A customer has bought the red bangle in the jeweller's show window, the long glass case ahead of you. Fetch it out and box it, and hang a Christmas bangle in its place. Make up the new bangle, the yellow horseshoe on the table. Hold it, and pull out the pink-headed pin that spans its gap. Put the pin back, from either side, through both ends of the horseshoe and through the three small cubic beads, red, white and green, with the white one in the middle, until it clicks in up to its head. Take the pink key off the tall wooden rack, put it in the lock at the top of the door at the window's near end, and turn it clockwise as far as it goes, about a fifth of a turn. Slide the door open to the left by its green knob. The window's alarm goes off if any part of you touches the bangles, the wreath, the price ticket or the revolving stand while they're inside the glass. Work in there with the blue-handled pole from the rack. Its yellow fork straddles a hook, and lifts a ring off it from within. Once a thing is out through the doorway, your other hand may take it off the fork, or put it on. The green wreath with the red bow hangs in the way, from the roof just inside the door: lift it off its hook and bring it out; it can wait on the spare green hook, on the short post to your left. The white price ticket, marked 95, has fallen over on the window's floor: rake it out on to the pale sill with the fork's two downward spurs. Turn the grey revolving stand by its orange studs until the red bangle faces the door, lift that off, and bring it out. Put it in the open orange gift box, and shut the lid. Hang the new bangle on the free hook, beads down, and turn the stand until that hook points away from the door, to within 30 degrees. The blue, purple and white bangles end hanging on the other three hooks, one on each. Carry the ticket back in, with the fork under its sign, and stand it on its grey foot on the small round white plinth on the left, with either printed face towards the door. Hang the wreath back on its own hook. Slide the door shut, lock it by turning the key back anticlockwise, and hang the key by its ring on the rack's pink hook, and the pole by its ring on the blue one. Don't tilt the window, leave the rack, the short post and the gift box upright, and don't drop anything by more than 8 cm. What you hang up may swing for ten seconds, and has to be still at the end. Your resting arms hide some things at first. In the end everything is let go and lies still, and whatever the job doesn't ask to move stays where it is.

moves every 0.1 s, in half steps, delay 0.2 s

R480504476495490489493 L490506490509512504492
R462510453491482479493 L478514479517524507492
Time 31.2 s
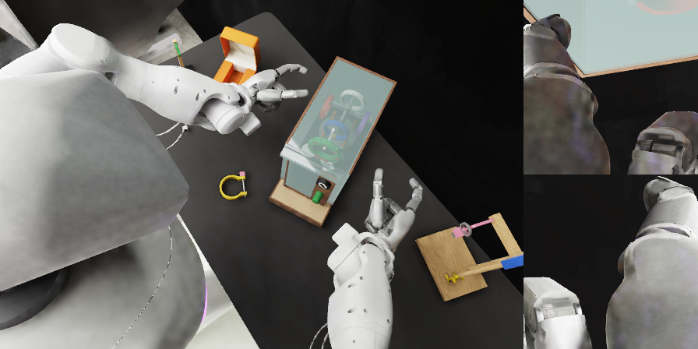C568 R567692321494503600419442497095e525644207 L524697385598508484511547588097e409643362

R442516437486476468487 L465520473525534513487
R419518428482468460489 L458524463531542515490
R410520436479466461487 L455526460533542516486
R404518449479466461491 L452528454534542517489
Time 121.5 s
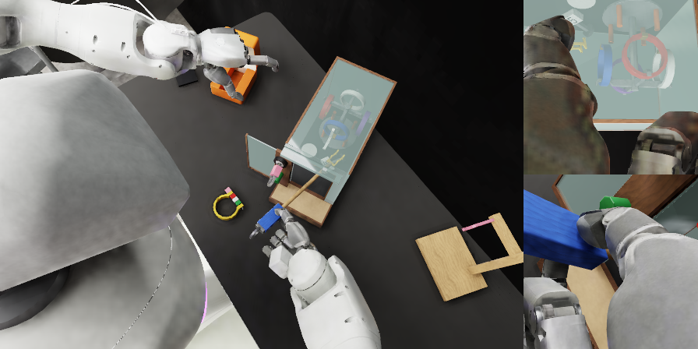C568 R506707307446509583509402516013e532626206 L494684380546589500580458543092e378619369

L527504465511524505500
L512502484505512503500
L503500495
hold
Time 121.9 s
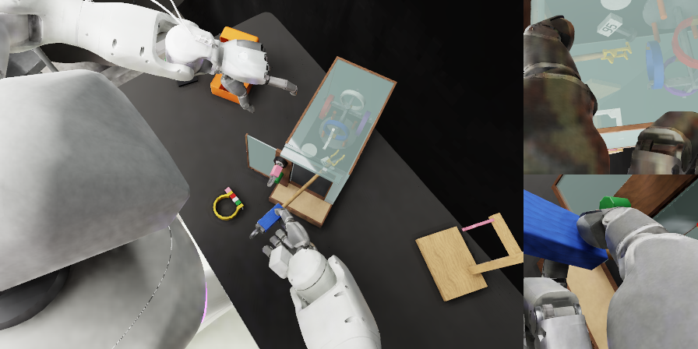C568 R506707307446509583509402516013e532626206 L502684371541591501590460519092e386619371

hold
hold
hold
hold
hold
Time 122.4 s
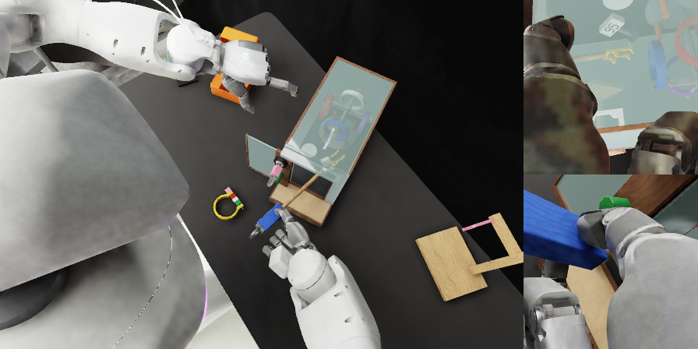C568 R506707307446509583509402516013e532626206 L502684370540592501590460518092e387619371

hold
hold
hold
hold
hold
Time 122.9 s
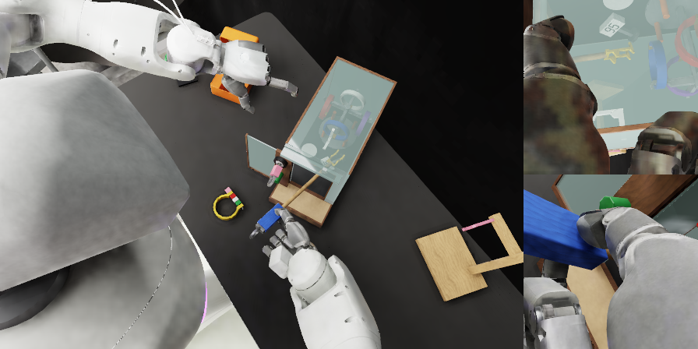C568 R506707307446509583509402516013e532626206 L502684370540592500590460518092e387619371

hold
hold
hold
hold
hold
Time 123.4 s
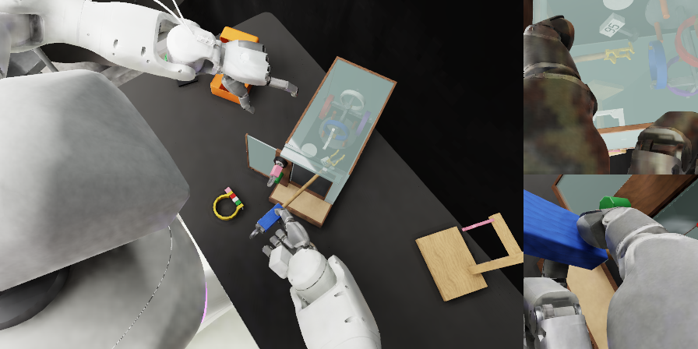C568 R506707307446509583509402516013e532626206 L502684370540592500590460518092e387619371

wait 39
R499510502
R498522503501502498490
R498528503
R496532502
R492524497
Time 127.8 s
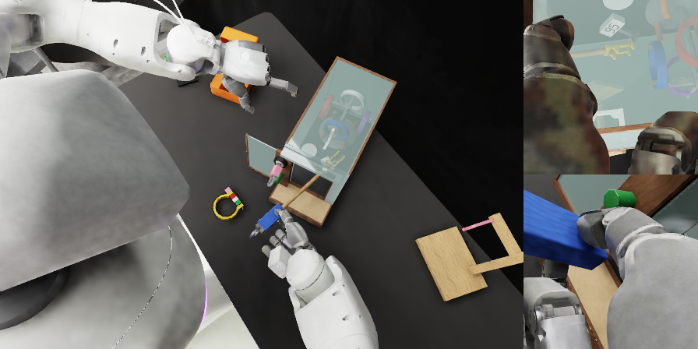C568 R506710308447509584509402516013e531628207 L502684370540592500590460518092e387619371

R490516493
R486508488
R481502482
R486500475500498500490
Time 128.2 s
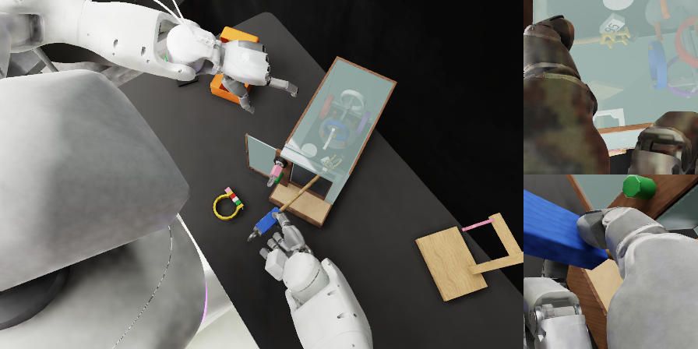C568 R504714307447509584509402516013e531630208 L502684370540592500590460518092e387619371

R488500472500496500490
R496500460500490500490
R503500451500484500490
R507500449500482500490
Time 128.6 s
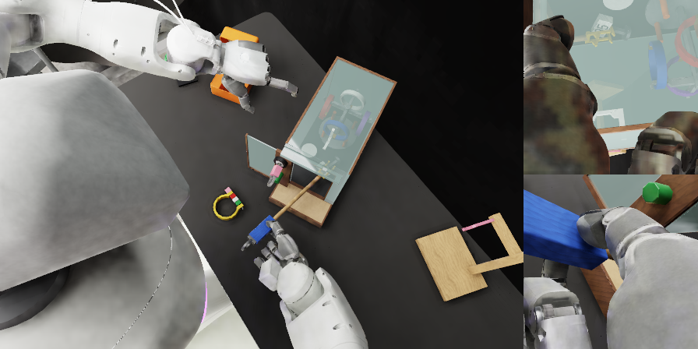C568 R501714302445509583509402516013e531630205 L502684370540592500590460518092e387619371

R506500450500482500490
R508500451500482500490
R509500453500482500490
R508500454500484500490
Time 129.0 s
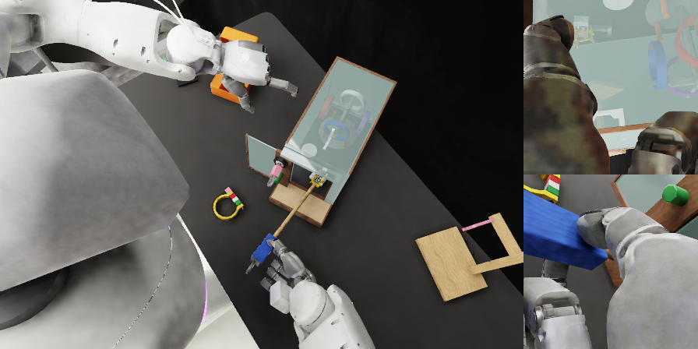C568 R502714290433508574506402517013e530626199 L502684370540592500590460518092e387619371

R506500453500484500490
R501500454500486500490
R495500455500488500490
R487502456500492500490
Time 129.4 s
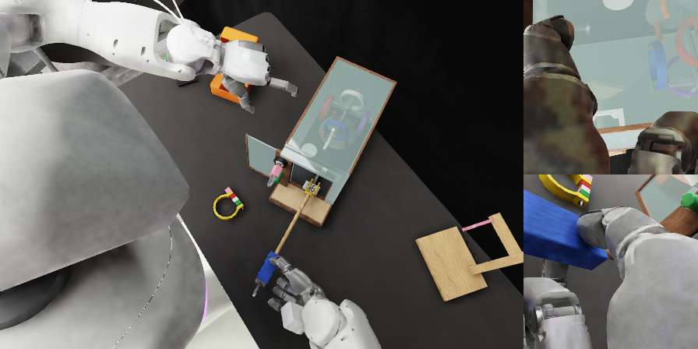C568 R503714281425508566505402517013e530624196 L502684370540592500590460518092e387619371

R482502456500494500490
R480502456500494500490
R481502457500496500490
R486498468
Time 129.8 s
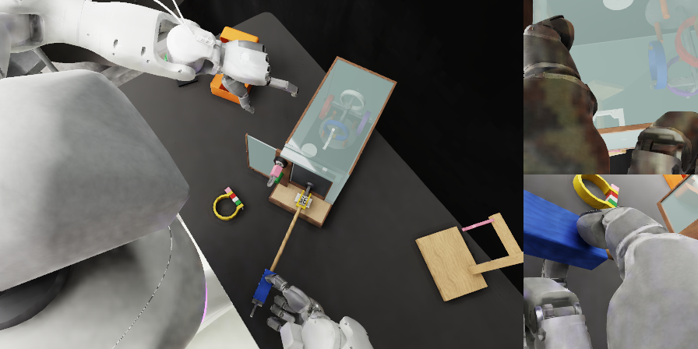C568 R500715271421508560503402518013e528622191 L502684370540592500590460518092e387619371

R491498479
R495498487
R497498490
R500488497
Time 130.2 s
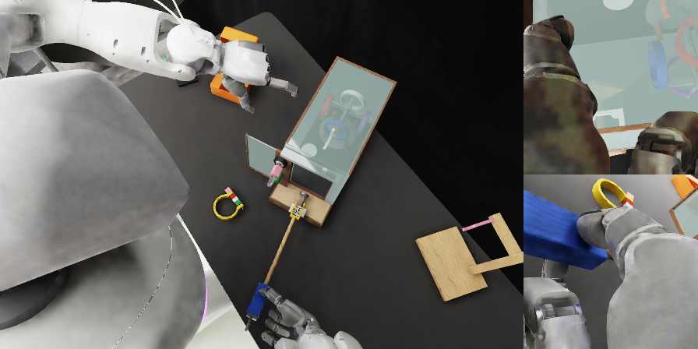C568 R497715264419508559503402518013e527621186 L502684370540592500590460518092e387619371

R500476503
R504470508
R505466513
R513472541498504499490
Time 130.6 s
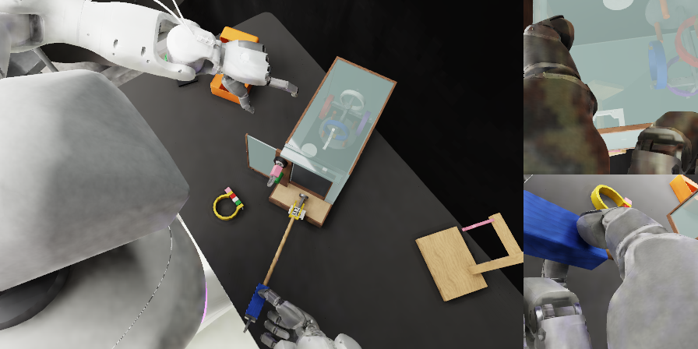C568 R496711264419508559503402518013e526619184 L502684370540592500590460518093e387619371

R518482564497508500490
R517488573499508502490
R517492573497506500490
R519498570e526500567
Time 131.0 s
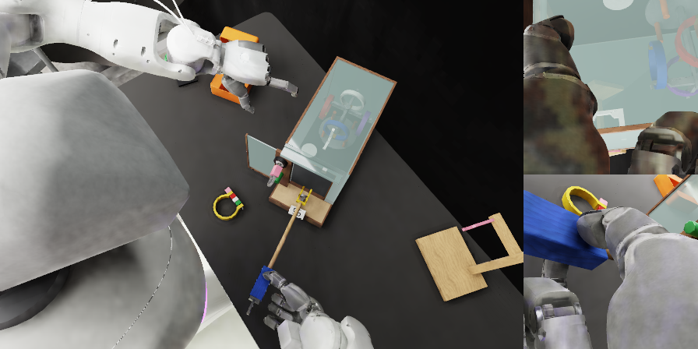C568 R500706274422509562504402519013e527618187 L502684370540592500590460518093e387619371

R520504568e523500575
R521508567502494501490
R522514562502488501490
R522518562501488498490
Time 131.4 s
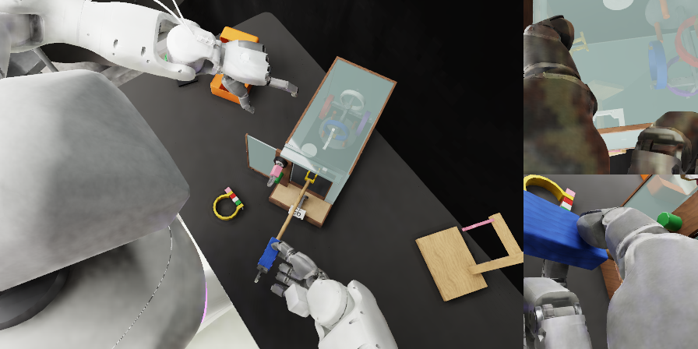C568 R504706287423510563505402520013e532618199 L502684370540592500590460518093e387619371

R522518562501488498490
R521518559503488500490e499512585
R520516558503488500490e495510587
R515510545501490498490
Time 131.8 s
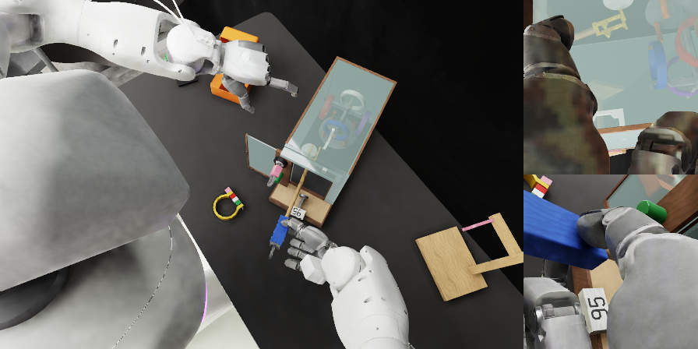C568 R509709301418509557503402520013e533623215 L502684370540592500590460518093e387619371

R508508530
R502506514
Re498496513
Re500494510
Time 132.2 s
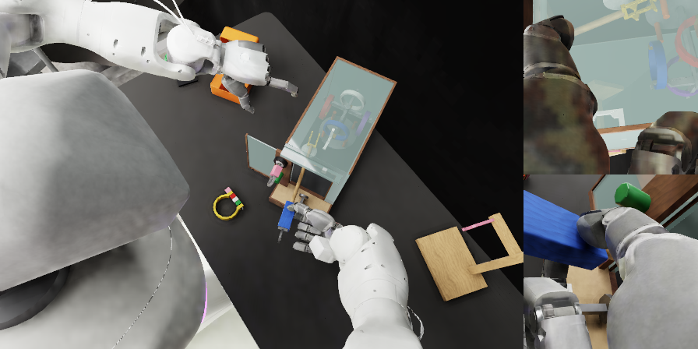C568 R513712311415509552501402519013e532625228 L502684370540592500590460518093e387619371

hold
hold
hold
hold
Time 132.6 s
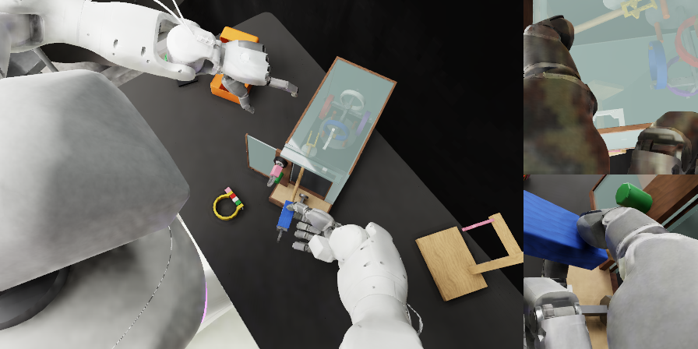C568 R513713311415509552501402519013e531625230 L502684370540592500590460518093e387619371

hold
R507500515
R514500529
R511500530
R509500526
R506498512500502503490e495488528
R503498500499504502490e499478519
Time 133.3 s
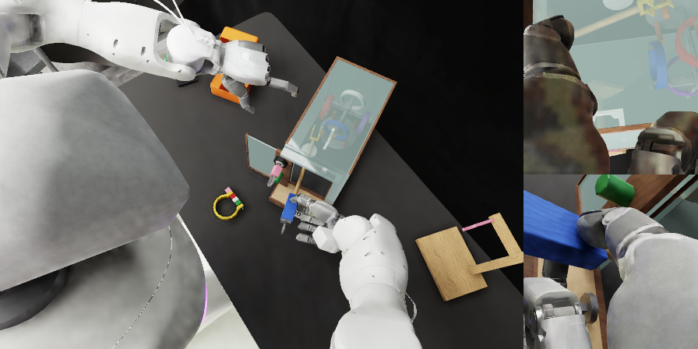C568 R516712316415509552501402519013e530626234 L502684370540592500590460518093e387619371

R505496496498506499490
R507494493499508502490
R512494494499510502490
R511496495497510500490e503480502
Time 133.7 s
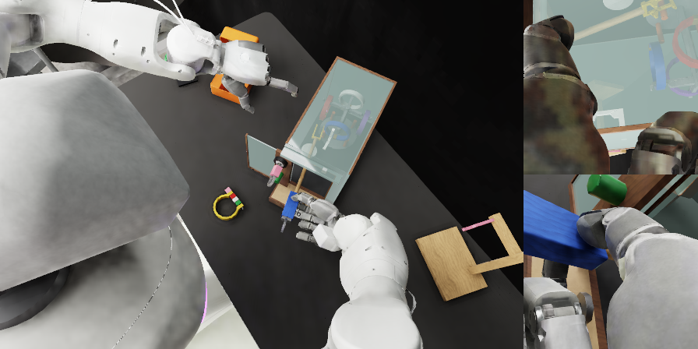C568 R516712317417508555503402519013e530623237 L502684370540592500590460518093e387619371

R508496496497510500490e503478507
R507496497498510499490
R510498500500510500490
R510498503499510502490
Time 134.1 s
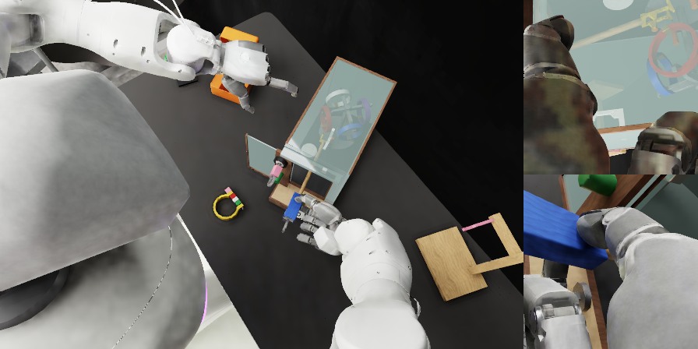C568 R518711316421509561505402520013e531620236 L502684370540592500590460518093e387619371

R509498504497512500490
R508496503500512500490
R506496502500508500490e500486507
R506498502500506500490e498486513
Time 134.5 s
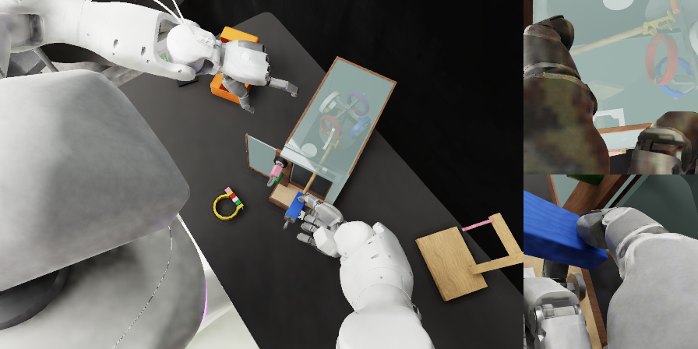C568 R520711316426509567507402521013e532619234 L502684370540592500590460518093e387619371

R495500489
R484500474500498500490
R479498461498496499490
R474494454501496498490
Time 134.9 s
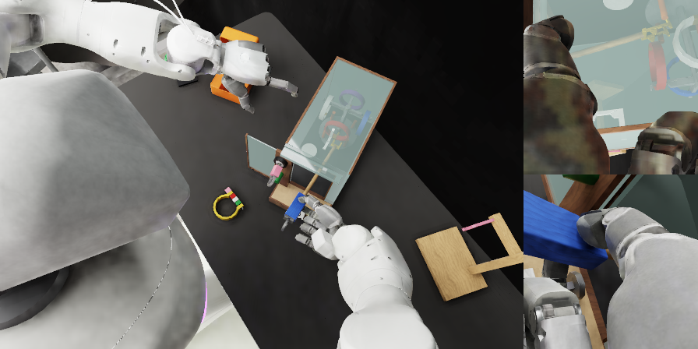C568 R519710314428508569508402520013e532616234 L502684370540592500590460518093e387619371

R474480454504494498490
R474470457505494496490
R483462468509496494490
R491456479512498494490
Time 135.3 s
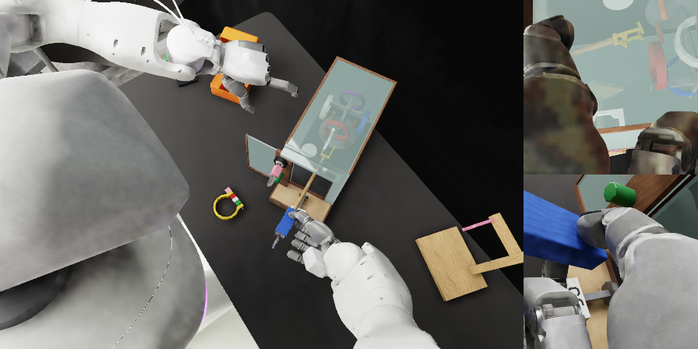C568 R513707305425508566506402519013e534612227 L502684370540592500590460518093e387619371

R497466490509500494490
R500476497506500495490
R501488498
hold
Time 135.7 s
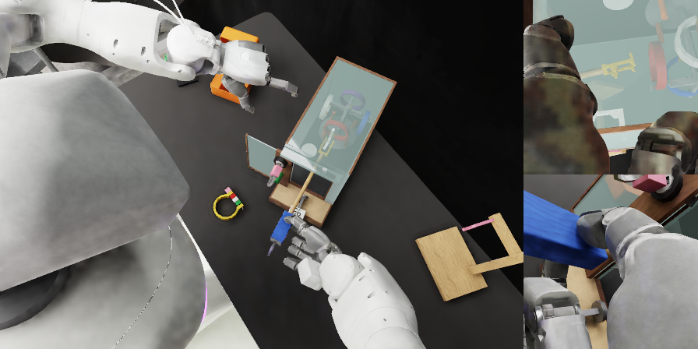C568 R511699301425507565502401512013e534606221 L502684370540592500590460518093e387619371

hold
hold
hold
hold
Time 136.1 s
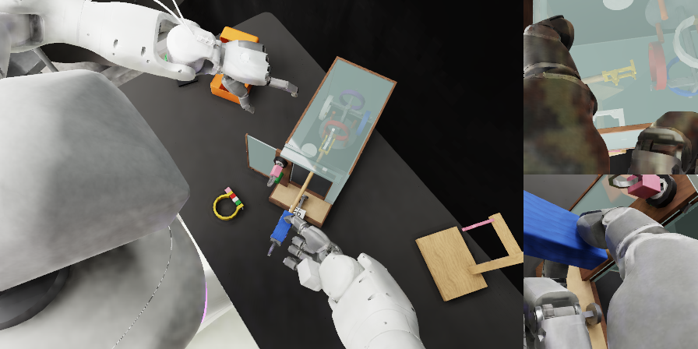C568 R511699301425507565501401511013e534605220 L502684370540592500590460518093e387619371

hold
hold
hold
hold
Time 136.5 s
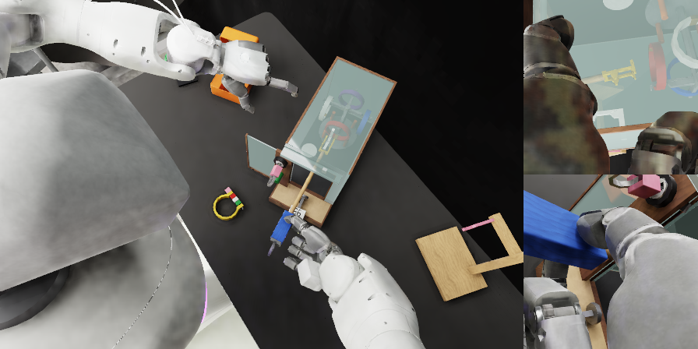C568 R511699301425507565501401511013e534605220 L502684370540592500590460518093e387619371

hold
hold
hold
hold
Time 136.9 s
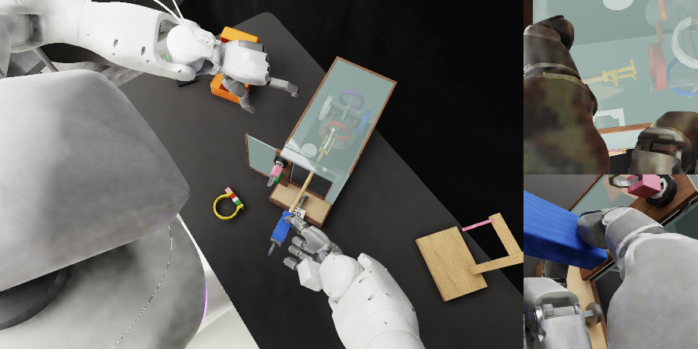C568 R511699301425507565501401511013e534605220 L502684370540592500590460518093e387619371

hold
hold
hold
hold
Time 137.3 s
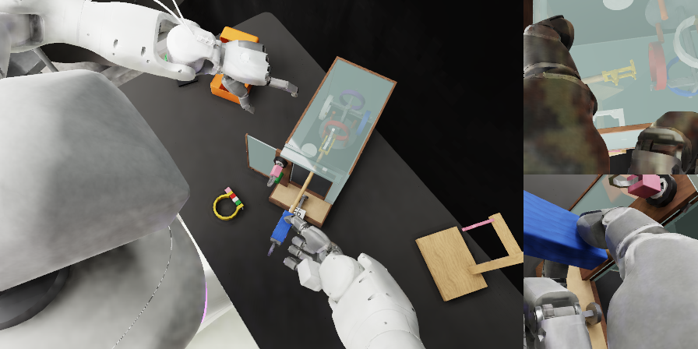C568 R511699301425507565501401511013e534605220 L502684370540592500590460518093e387619371

hold
hold
hold
hold
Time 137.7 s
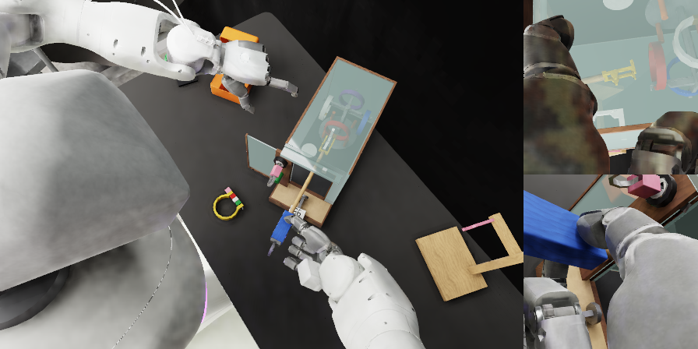C568 R511699301425507565501401511013e534605220 L502684370540592500590460518093e387619371

hold
hold
hold
hold
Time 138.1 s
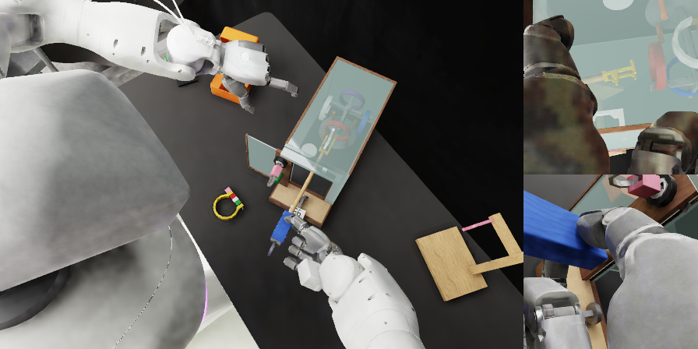C568 R511699301425507565501401511013e534605220 L502684370540592500590460518093e387619371

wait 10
R507500505
R513500509
R517500514500498503490
R519502518
R517502524
R514500529
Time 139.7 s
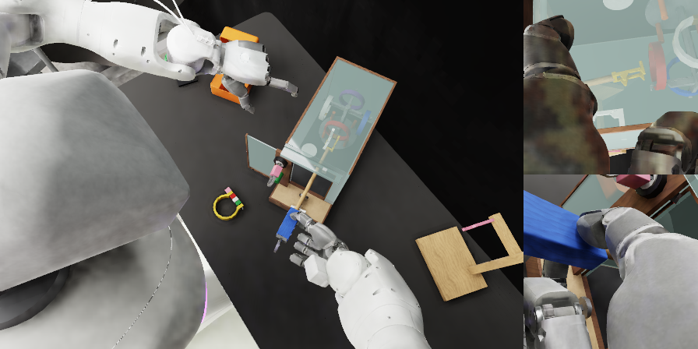C568 R514699303424506565501401511013e534606222 L502684370540592500590460518093e387619371

R510496527
R510494524
R505484513501498498490
R499476502
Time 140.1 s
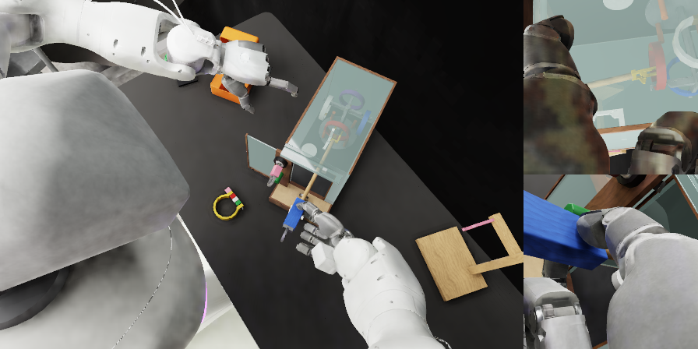C568 R518698309424506565501401511013e534607226 L502684370540592500590460518093e387619371

R500474500
R500476500
R500482500503500500490
R500488500
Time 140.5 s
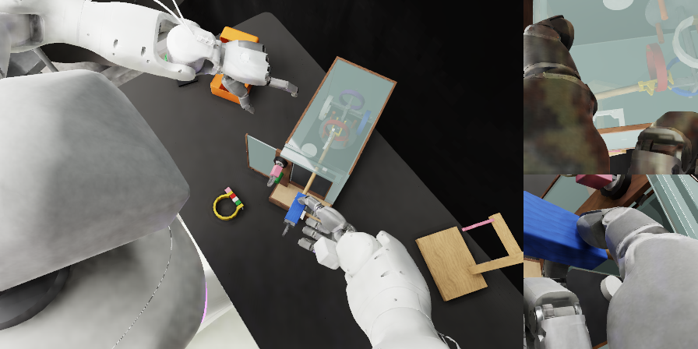C568 R518694310424507564500401510013e534604225 L502684370540592500590460518093e387619371

R494494491
R490498483
R489500475
R486498471
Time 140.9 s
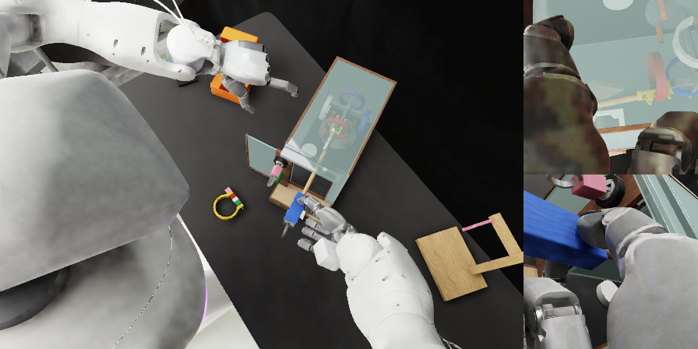C568 R517691308424506564500400509013e534602223 L502684370540592500590460518093e387619371

R483500468
R480502466
R472508460500502500490e500506458
R465514456503504500490e499510453
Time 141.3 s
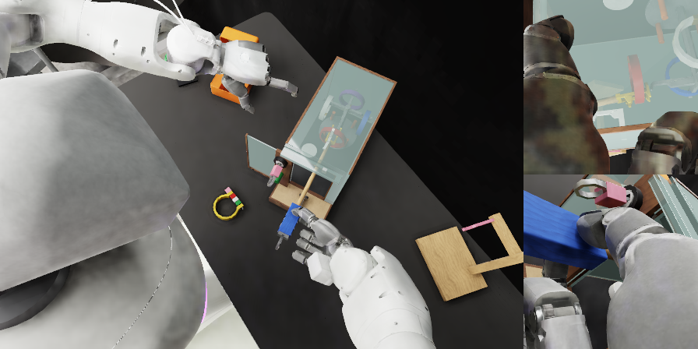C568 R514691303424506564500400509013e534601218 L502684370540592500590460518093e387619371

R465516453
R466516451500504500490
R469516446503502500490
R473514444
